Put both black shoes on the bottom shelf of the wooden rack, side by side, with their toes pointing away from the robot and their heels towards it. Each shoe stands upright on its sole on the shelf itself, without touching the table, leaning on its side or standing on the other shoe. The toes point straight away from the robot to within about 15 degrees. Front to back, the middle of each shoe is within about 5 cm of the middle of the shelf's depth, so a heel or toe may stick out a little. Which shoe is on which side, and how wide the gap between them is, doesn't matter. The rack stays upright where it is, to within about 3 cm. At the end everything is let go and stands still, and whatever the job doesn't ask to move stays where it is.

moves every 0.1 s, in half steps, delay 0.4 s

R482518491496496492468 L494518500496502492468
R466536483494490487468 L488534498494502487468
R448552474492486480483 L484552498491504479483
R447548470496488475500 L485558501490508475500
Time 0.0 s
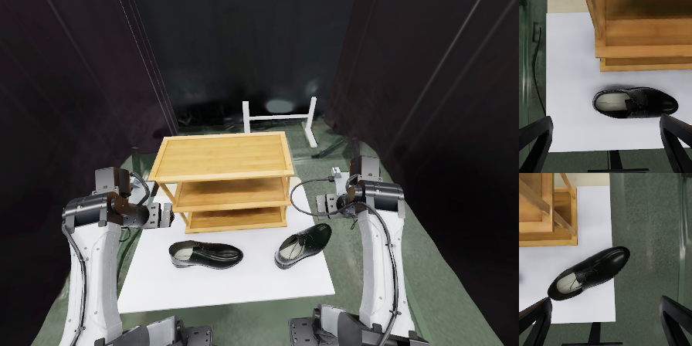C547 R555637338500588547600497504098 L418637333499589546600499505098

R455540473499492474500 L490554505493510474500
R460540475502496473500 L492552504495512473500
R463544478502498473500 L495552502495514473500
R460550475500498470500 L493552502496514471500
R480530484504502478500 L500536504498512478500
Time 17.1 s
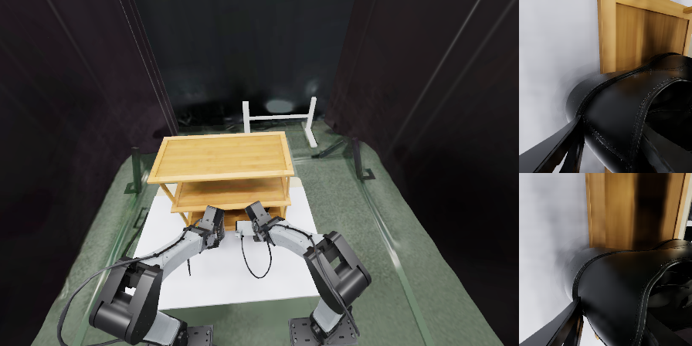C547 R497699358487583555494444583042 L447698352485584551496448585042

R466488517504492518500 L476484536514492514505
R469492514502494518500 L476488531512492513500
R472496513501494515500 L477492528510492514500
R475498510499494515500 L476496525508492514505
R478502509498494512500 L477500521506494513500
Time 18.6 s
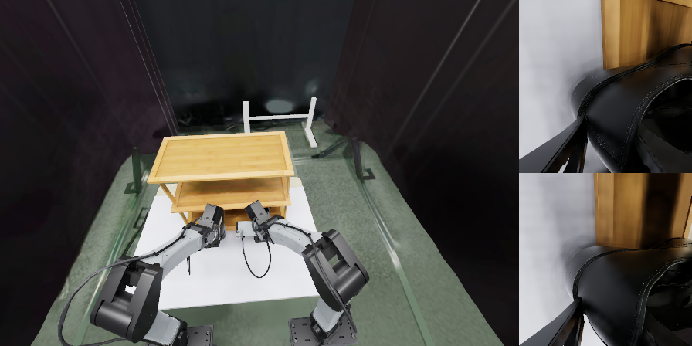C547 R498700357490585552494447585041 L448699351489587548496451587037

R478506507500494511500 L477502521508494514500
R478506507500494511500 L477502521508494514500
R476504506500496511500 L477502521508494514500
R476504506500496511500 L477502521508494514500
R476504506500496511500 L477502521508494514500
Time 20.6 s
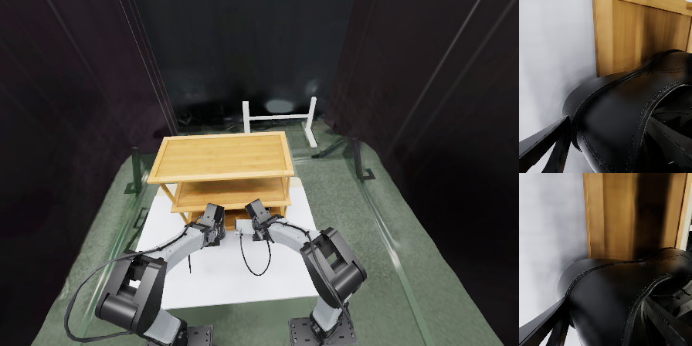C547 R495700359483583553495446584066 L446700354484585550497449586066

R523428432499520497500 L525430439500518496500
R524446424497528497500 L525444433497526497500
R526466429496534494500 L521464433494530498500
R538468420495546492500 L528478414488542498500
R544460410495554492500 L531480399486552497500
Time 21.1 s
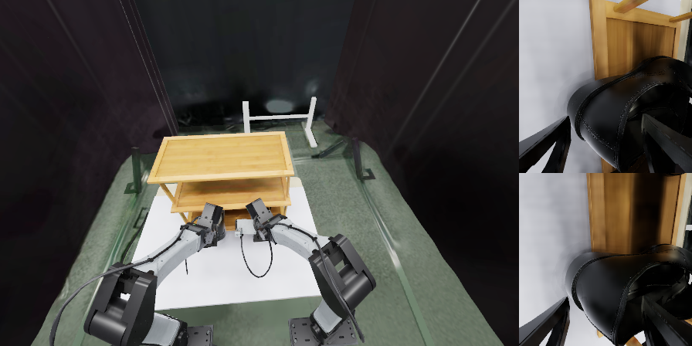C547 R496693355483583553497446584066 L445692350482583552499447585066

R543464431498544493500 L530486419486544497500
R539470463500532494500 L528498447489532496500
R536480490503524493500 L524516469486520497500
R529486498503516493500 L524522477487514495500
R522486499505510493500 L522520481489512496500
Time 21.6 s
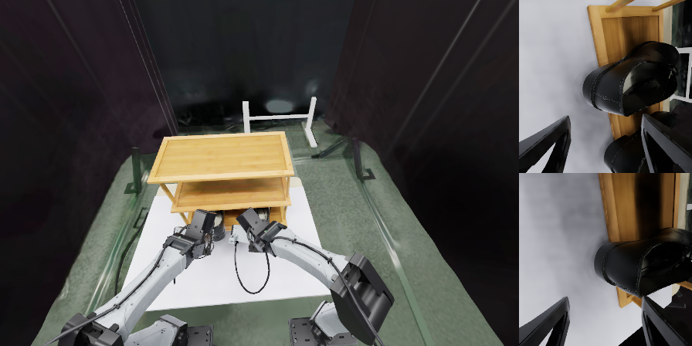C547 R495685340491585552511449585066 L446680339491581557513444582066

R520488499505508493500 L521518482489510494500
R515486499504506495500 L516516485491508495500
R510488502 L510510491495504496500
R504488501 L506504496
R500492500
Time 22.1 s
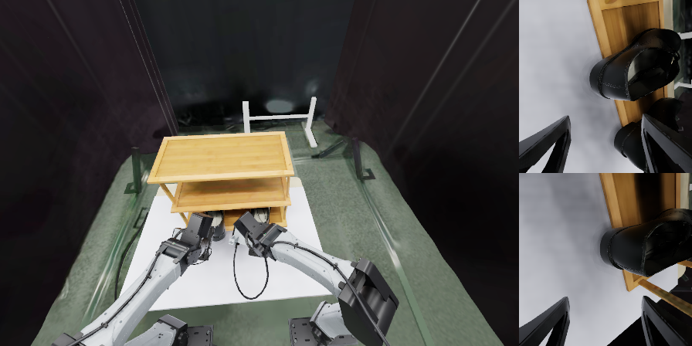C547 R498684337498585552519449584066 L448679335495583556520446582066

hold
hold
hold
hold
hold
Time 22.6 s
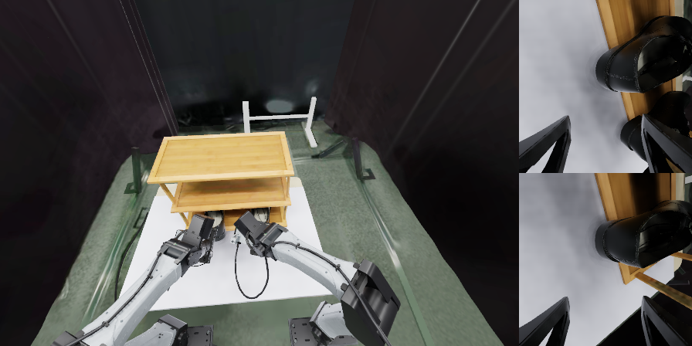C547 R500682337502584554520447582066 L450681333499585553522448583066

hold
hold
hold
hold
hold
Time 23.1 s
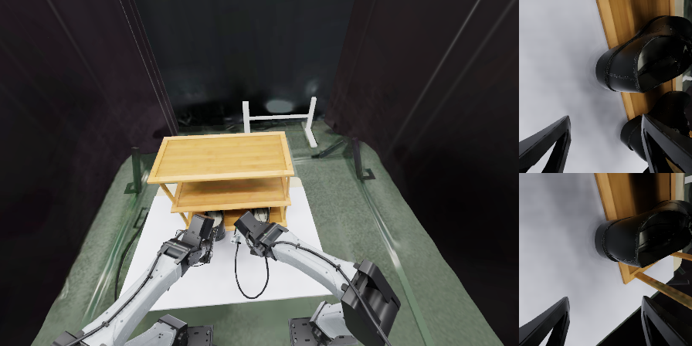C547 R500682337502584554520447582066 L450681333499585553522448583066

hold
hold
hold
hold
hold
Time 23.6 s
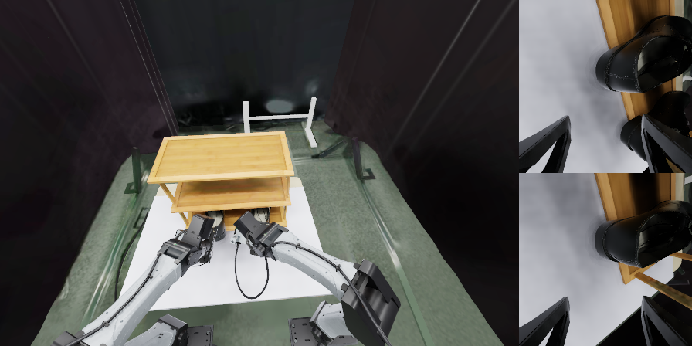C547 R500682337501584554520447582066 L450681333499585553522448583066

done
